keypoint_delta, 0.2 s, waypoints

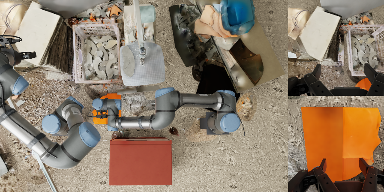R -291 1642 142, 0 100 0, -100 0 -3, 72. L -612 1027 377, -1 88 48, 100 -1 4, 88. Camera 1736, 1 99 14, 100 -2 0

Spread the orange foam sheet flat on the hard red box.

R499515498495501500504500500
